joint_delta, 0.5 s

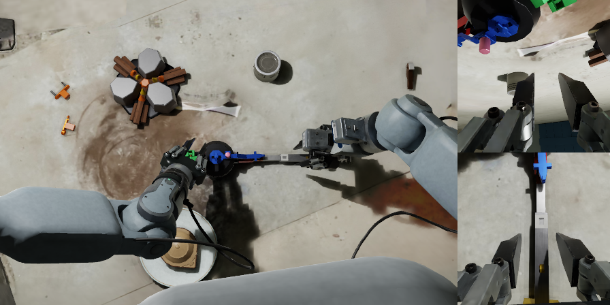R joints -57 48 -10 79 -7 -6 -51, 326 -166 50, 5 53 -85, 99 -10 0, 35. L joints 10 -53 95 -100 105 10 48, 370 48 112, 60 -33 -73, 54 84 7, 23. Camera 117 19 1204, 20 -3 -98, -14 -99 0

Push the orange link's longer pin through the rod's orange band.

R500500500500500500500499 L461508433459338412608501
